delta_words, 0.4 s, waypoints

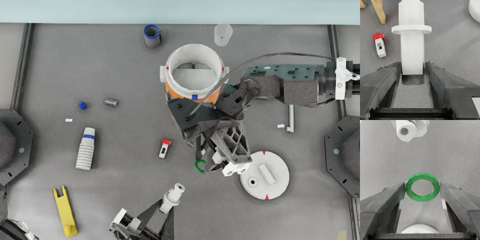R 45 637 96, -35 78 -52, -39 38 84, 33. L -32 702 12, 43 41 80, 82 18 -54, 23. Camera 810, 0 96 28, 100 0 0

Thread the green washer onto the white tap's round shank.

R left 32 up 5 near 22 tipnear 13 cw 1 tipleft 10 close 33 L right 6 away 6 tipnear 1 ccw 1 tipright 1 close 23
